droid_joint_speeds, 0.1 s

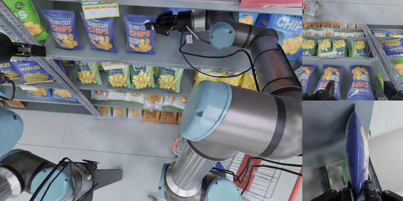R joints 79 -69 99 -93 -17 -99, 609 0 148, 5 97 -25, -93 14 33, 23. L joints 72 -126 112 -102 -83 -16, 373 329 307, 45 -1 -89, 1 100 -1, 87. Camera 75 -41 840, 31 2 -95, 6 -100 0

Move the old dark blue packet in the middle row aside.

[-0.03, -0.11, 0.14, -0.28, 0.11, 0.15, 1.00, 0.00, 0.00, 0.00, 0.00, 0.00, 0.00, 0.00]
